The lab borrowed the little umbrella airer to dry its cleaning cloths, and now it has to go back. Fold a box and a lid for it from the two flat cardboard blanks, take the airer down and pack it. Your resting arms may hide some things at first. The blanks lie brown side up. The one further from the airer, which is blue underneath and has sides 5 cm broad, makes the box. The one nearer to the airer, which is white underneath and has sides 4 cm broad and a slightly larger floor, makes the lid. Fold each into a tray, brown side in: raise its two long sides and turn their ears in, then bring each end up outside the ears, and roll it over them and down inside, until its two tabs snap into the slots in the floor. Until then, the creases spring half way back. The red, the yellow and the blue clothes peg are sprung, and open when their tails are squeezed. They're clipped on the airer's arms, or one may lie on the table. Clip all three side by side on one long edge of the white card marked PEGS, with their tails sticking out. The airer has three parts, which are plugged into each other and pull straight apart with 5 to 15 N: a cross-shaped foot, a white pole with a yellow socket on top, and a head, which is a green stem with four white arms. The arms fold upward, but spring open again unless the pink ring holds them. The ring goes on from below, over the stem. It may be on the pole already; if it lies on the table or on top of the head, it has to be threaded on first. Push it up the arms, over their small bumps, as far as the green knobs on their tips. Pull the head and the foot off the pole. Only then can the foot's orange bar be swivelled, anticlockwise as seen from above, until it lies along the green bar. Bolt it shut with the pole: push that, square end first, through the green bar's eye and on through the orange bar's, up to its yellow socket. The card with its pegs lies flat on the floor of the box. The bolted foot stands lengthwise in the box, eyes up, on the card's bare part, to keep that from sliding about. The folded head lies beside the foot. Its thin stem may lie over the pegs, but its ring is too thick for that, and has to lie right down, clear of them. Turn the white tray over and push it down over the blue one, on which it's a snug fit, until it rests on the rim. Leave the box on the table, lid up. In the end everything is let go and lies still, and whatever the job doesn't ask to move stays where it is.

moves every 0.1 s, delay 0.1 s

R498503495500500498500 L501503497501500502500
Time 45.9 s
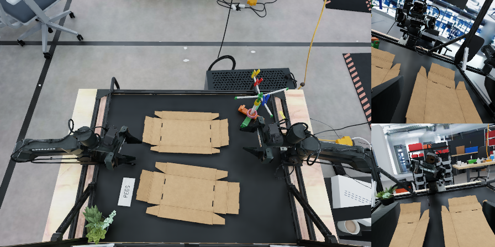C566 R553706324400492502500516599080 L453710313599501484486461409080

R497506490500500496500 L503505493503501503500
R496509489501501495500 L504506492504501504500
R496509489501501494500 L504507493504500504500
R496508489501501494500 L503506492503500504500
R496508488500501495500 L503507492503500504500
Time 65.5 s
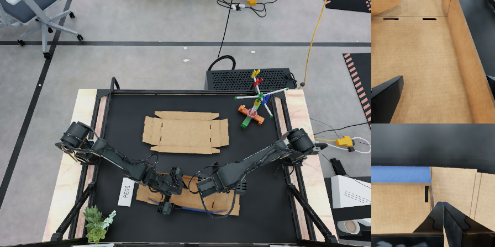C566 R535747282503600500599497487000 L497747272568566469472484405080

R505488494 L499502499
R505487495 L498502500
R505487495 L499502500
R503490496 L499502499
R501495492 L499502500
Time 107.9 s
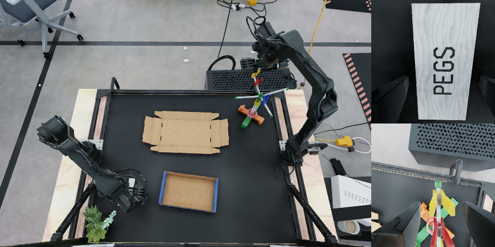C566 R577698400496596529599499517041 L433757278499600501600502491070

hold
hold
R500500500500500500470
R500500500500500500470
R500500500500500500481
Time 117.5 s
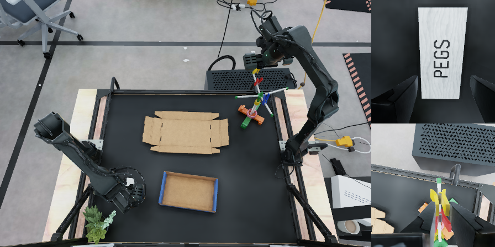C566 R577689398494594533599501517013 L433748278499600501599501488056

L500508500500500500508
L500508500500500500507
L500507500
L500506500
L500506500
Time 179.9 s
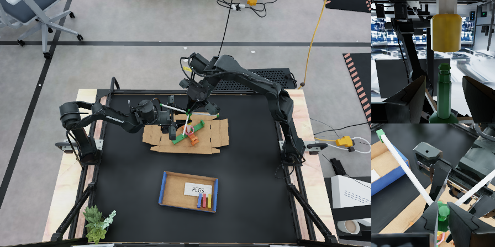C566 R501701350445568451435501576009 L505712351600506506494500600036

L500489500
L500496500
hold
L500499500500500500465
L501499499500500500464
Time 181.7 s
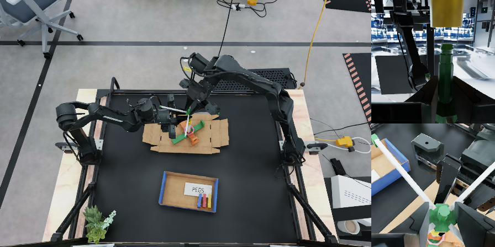C566 R501701350445568451435501576024 L506709351600504506494500600012

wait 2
R500494500500500501505
R500488500500500501505
R500485500
R500487501501500501500
R504488500501500502515
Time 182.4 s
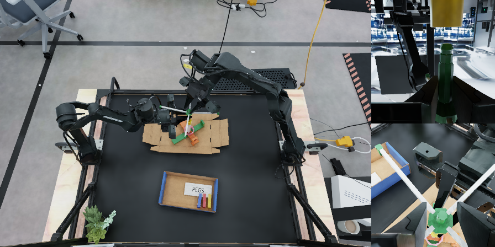C566 R500696350444567452434500576029 L506709351600504506494500600012

R508489498500500501515
R509489498500500501509
R509488498
R508489498500500502500
R507491497
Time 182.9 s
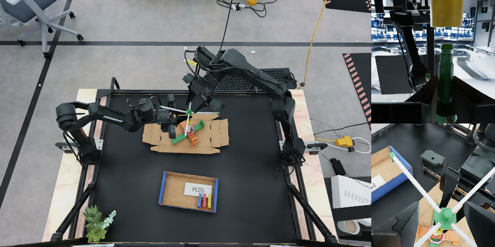C566 R504691349443566452435498576043 L506709351600504506494500600012

R506493498
R506493498501500501514
R505493499501500501514
R505493499500500501509
R504494499
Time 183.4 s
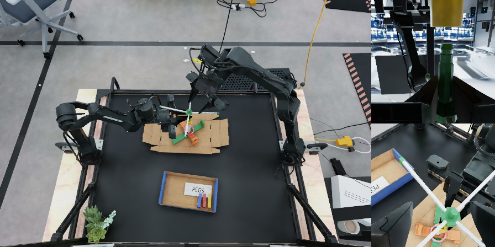C566 R507687348441566452435497576056 L506709351600504506494500600012

R504494498
R504495499
R504495499
R503495500
R503495500501500501500
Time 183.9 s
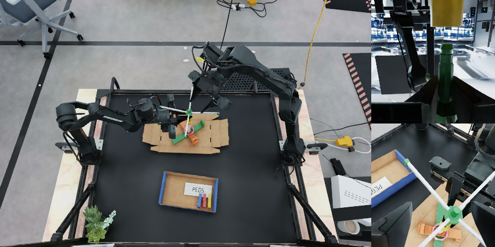C566 R508685348441565452435497576057 L506709351600504506494500600012

R503495499
R503495498
R503496500
R503495500
R504495499500500501500
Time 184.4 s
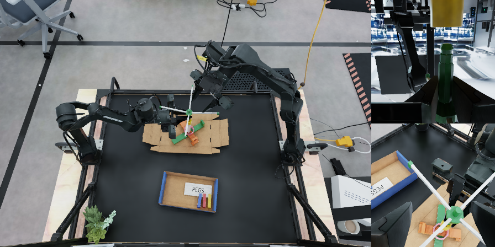C566 R510683347441565453435496576057 L506709351600504506494500600012

R503496499
R502497499
R501498500
hold
hold
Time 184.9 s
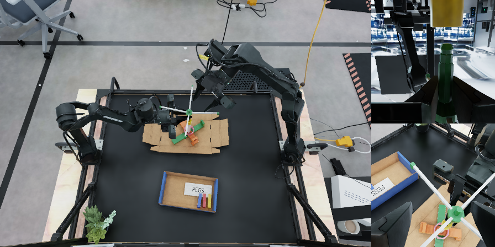C566 R511682347441565453435496576057 L506709351600504506494500600012

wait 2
L504500496502501501490
L508500491503501502490
L510500488504501502490
L510500488505501502490
L510500489505501502490
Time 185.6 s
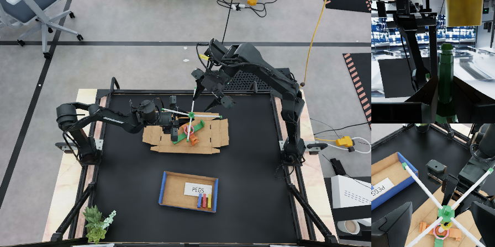C566 R511682347440565453435496576057 L508709348600506505495496600012

L510500489505500502490
L509501489505500502490
L509500488505501502490
L508500487505501502490
L508499487505501502490
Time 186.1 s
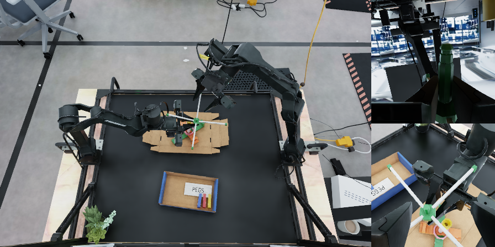C566 R511682347440565453435496576057 L512709342599509504497488599012

L508500487505501502490
L508500487505501502490
L508501487505501503490
L506500489505501502490
L506500489505501502490
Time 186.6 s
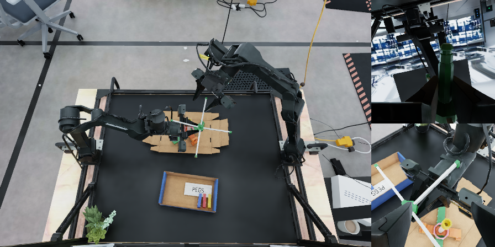C566 R511682347440565453435496576057 L516709335599513503500478598012

L506499488505501502490
L506499487505501502490
L506500486505501502490
L506499486505501502490
L506500487506501502490
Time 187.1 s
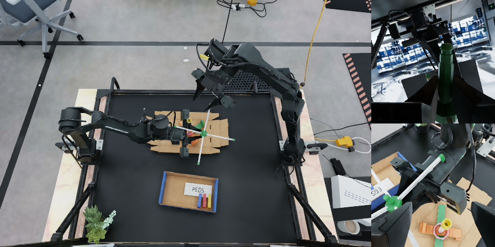C566 R511682347440565453435496576057 L519709329599516502503471596012

L505500490504501501490
L504500489504501501490
L504499488505501502490
L504500486505502502490
L504500486506502502490
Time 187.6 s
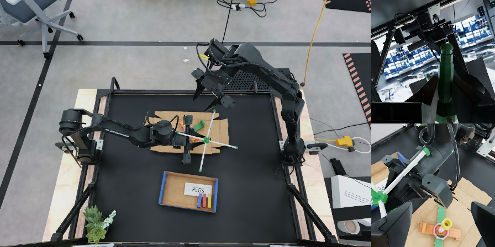C566 R511682347440565453435496576057 L521709323598519502506463593012

L504499486506501502490
L504499486506501502490
L503499491504501501490
L502499490504501501490
L502499488505501502490
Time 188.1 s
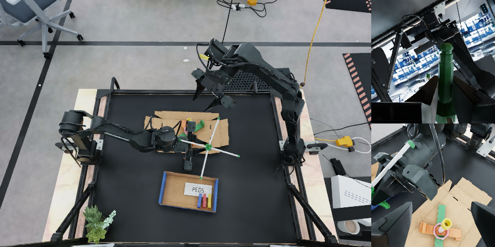C566 R511682347440565453435496576057 L523708316598522501510454588012

L502499484505502502490
L503499486505502501490
L503499486506501501490
L502500486506501502490
L501500491504501502490
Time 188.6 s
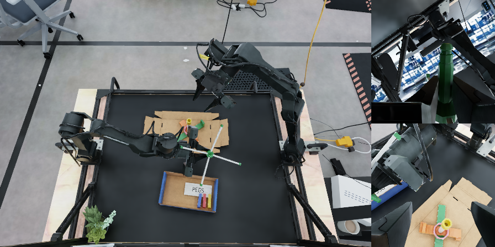C566 R511682347440565453435496576057 L524708309597525500514447583012

R500506501500501501500 L501500493503501501490
R500512502499503501500 L501499491503501501490
R500515503499504501500 L500499488504502501490
R500514503499504501500 L500499489505501501490
R501514502499503501500 L500499489505501501490
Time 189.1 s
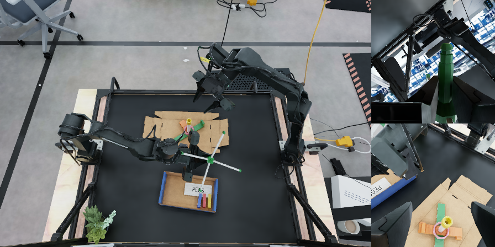C566 R511686348438564454438496578057 L524708304596527499517442579012

R500514502499503501500 L501499489505501501490
R500515502499503500500 L501499489504502501490
R500513502499503500500 L501499489504501501490
R500513502499503501500 L500499490504501501490
R500513503499503501500 L499499490505501501490
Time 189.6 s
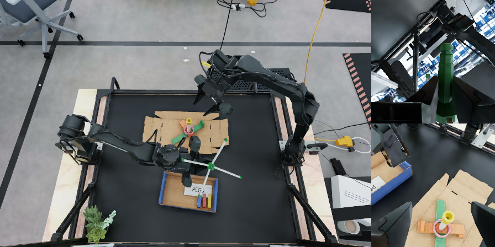C566 R512693349435563457442497582057 L524707299596529499520436574012

R501514503499504501500 L499499490505502501490
R501514503499504500500 L499499489505502501490
R500514502499503501500 L500498489504501501490
R500514502499503501500 L500499489504501501490
R500515503499503501500 L499499489504501501490
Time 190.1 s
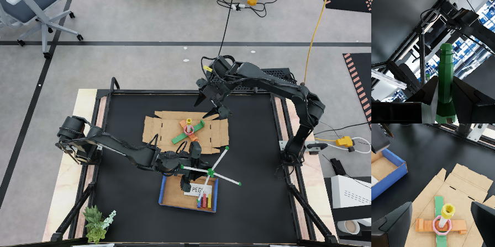C566 R512701350432561460447497585057 L523707294595531499523431568012

R500513503499503500500 L499500490504501501490
R500513502499503500500 L500500494508503501490
R501514502499504501500 L501500499512504500490
R501515503499504501500 L501500501514504500490
R500514503500503500500 L500500500514504500490
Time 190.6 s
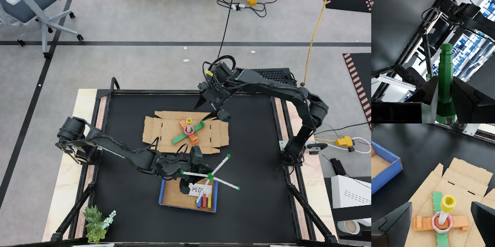C566 R512708351429560462452499588057 L523706291595532499527422557012

R500514503499503500500 L500500500513504500490
R500514502499504501500 L500500500513504500490
R500515502499504501500 L500500500513504500490
R500513502499503501500 L501500500512503500490
R500513502499502500500 L501499500513503499490
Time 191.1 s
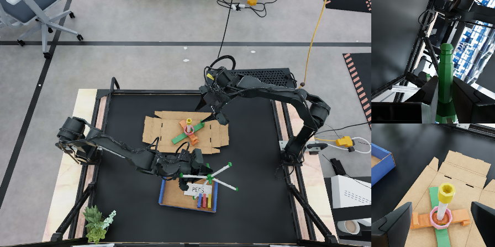C566 R513714353426559466458499591057 L523707291595532499530413538012

R499514501499502500500 L500499500513504499490
R499515501500503501500 L500500500514504500490
R499515502500503501500 L500502500514504500490
R499515501499502500500 L500500500513504500490
R499515501499502500500 L500500500513504500490
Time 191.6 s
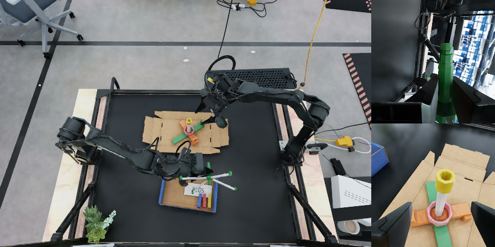C566 R512721353424558469462499592057 L523706291595532500532406515012

R499515501499502500500 L501499500513504500490
R499513501499502500500 L500499500512504500490
R498511501 L500499500511503499490
R498511500 L500500500510503499490
R498511499 L501500500509503500490
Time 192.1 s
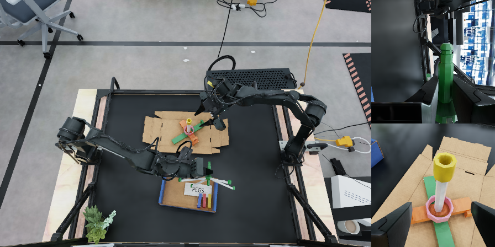C566 R512728354423557470464501593057 L523706290595532499532406491012

R498510498 L501500500508503500490
R497508499 L500499500507502500490
R498507499 L500500500507502500490
R498507500 L500500500507502500490
R499506499 L500500500506502500490
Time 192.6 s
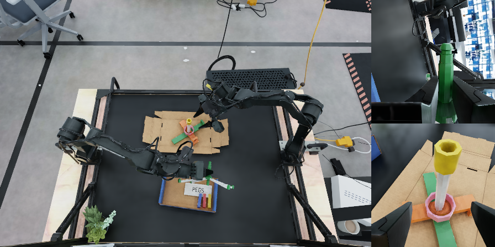C566 R511733353423557470464501593057 L523706291595532499531408477012

R499506499 L500500500505502500490
R498505499 L501500500504501500490
R499506499 L500500500504501500490
R499505499 L500499500505501500490
R499506499 L500500500505501500490
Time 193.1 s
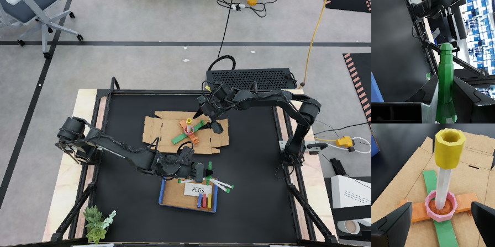C566 R510735353423557470464501593057 L523706290595532499530410470012

R499505500 L500500500505502500490
R499505500 L500500500504502500490
R499506500 L501500500504501500490
R498505499 L500501500505501500490
R499505500 L501499500505502499490
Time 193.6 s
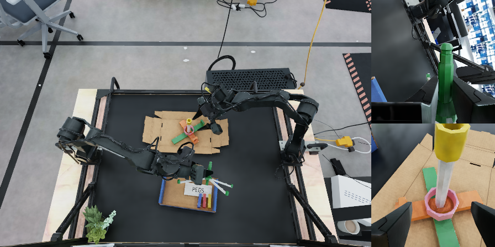C566 R510738353423557470464501593057 L523706290595532499529413461012

R499503500 L500501500524507500490
R500502500 L500500500542512499490
L500500499552516499490
L500500500552516500490
L501500500552515500490
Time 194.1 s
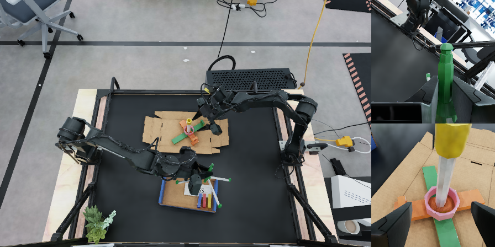C566 R510739353424557470464501593057 L523706290595531500517449416012

L501500500552515499490
L500499500531509499490
L500500500510503500490
hold
hold
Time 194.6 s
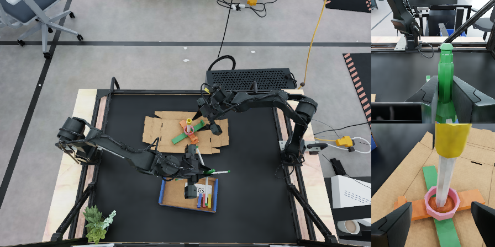C566 R510739353424557470464501593057 L523706290595532500500500400012

hold
hold
hold
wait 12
R492512499500499500500
R484522499500498501500
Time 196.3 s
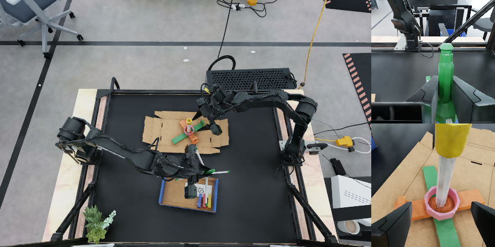C566 R509739353424557470464501593057 L523706290595531500500500400012

R479528496
R479526495500498500500
R487515496
R496505499
R500501500500500500460
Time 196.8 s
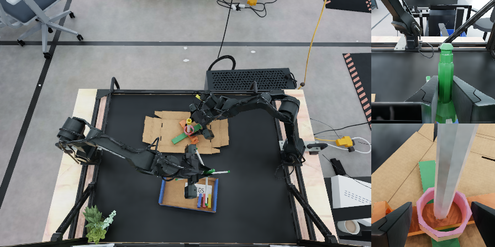C566 R502750351424557468461501592057 L523706290595531500500500400012

R500500500500500500460
R500500500500500500460
R500500500500500500460
R500500500500500500460
hold
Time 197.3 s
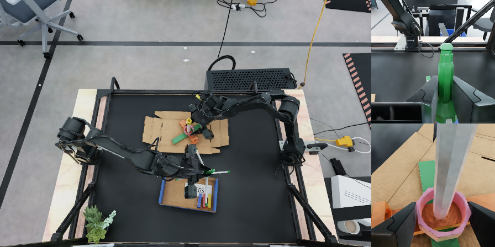C566 R502750351424557468461501592048 L523706290595531500500500400012

hold
R501482500
R502463500
R502452500
R501453499
R501455499
R501455499
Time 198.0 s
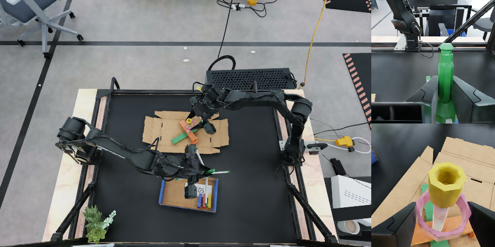C566 R502734351424557468461501592048 L523706290595532500500500400012

R502455500
R501454500
R505457486500503502490
R510461472499506504490
R512466464498508506490
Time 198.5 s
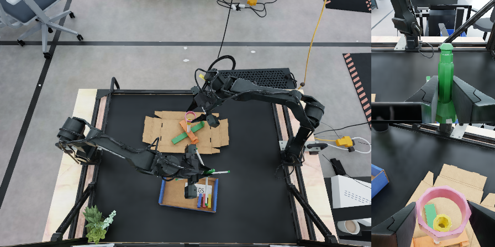C566 R502711350423556469462499593048 L523706290595532500500500400012

R513468463498508506490
R513476465498507505490
R513483467498507505490
R511488471498506504490
R512490471498506504490
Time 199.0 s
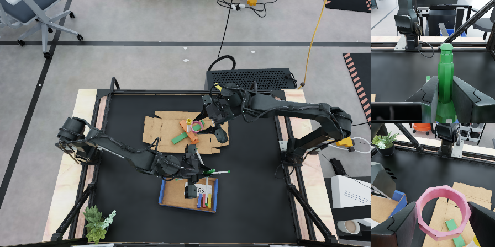C566 R508696331415548479476499597048 L523706290595532500500500400012

R513493469498506504490
R512495469499505504490
R512495470498506505490
R513494469498506505490
R513496470498506504490
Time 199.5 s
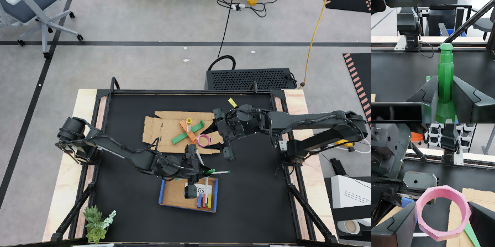C566 R514693315410541487485498599048 L523706290595532500500500400012

R513496470498506504490
R513497469498506504490
R512496471498505503490
R508498483499503502490
R506498487500503502490
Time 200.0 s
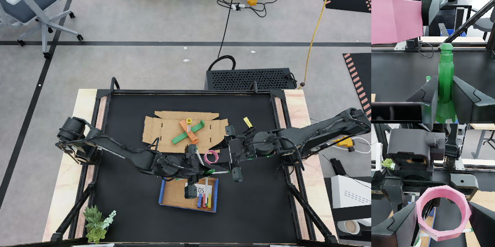C566 R520690300406534495494499600048 L523706290595532500500500400012

R506499486500503502490
R506498485499503502490
R505499490
R504499491499502501490
R503499493
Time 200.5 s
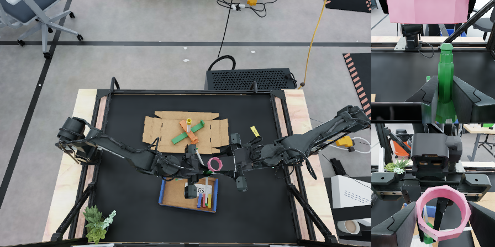C566 R523689294405531499498499600048 L523706290595532500500500400012

R503499494
R502500496
R502500496500501500490
R502500496
R502501495500501501490
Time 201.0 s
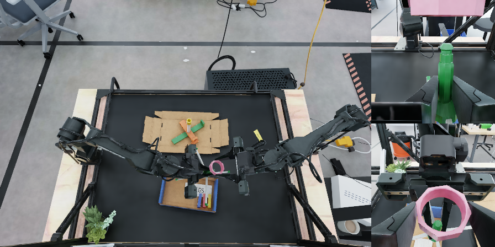C566 R524689291405530500500499600048 L523706290595532500500500400012

R501500496
R501501498
hold
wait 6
R497510501
R494518501
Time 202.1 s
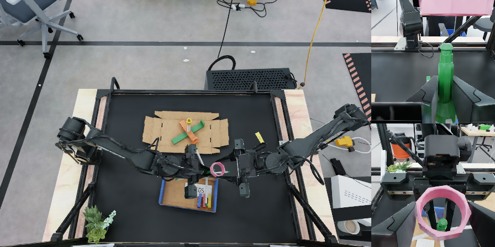C566 R524689290404529501500499600048 L523706290595532500500500400012

R494520501
R496515501
R497512501500500501490
R497510501
R497508501
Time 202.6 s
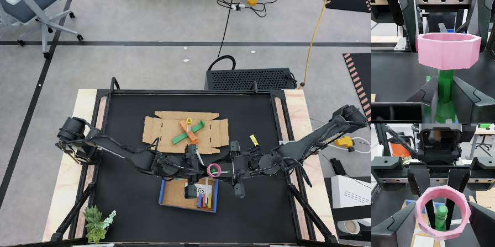C566 R522697291404529501501500600048 L523706290595532500500500400012

R498506501
R499504500
hold
hold
R500500500500500500514
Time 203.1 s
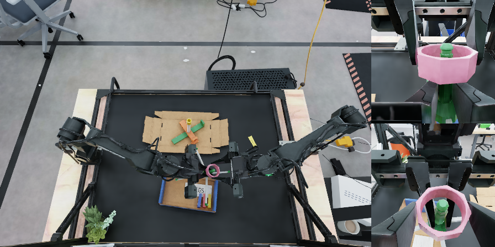C566 R522699291404529501501500600048 L523706290595532500500500400012

R500500500500500500510
R500501500500500500508
hold
hold
hold
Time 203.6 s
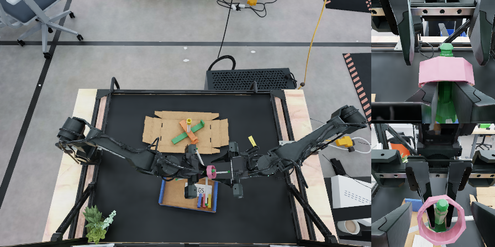C566 R522700291404529501501500600057 L523706290595532500500500400012

R499500500500500492500
R499500500500500485500
R500500500500500481500
R500500500500500480500
R500500500500500480500
R500500500500500480500
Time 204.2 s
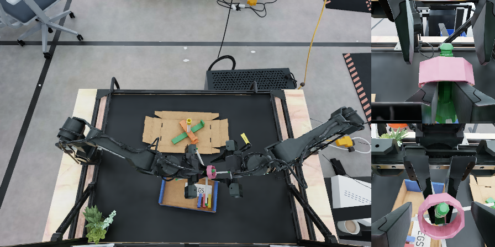C566 R522699291416554501501499600057 L523706290595532500500500400012

R500500500500500481500
R501500500500500480500
R501501500500500480500
R501500500500500480500
R501500500500500481500
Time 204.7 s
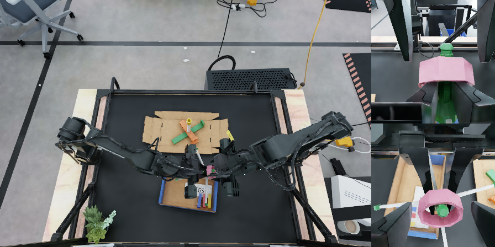C566 R522699291439579501501499600057 L523706290595532500500500400012

R502499500500499480500
R502500501500500480500
R502499500500500480500
R501500500500500488500
R500499500500500497500
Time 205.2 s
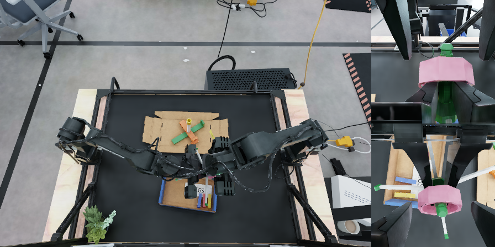C566 R523699291468595501501499600057 L523706290595532500500500400012

hold
hold
hold
hold
R500501500500500500486
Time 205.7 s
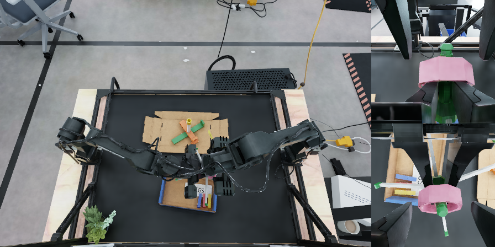C566 R523699291469595501501499600057 L523706290595532500500500400012

R500501500500500500486
R501500500500500500478
R500500500500500500485
R500500501500500500492
hold
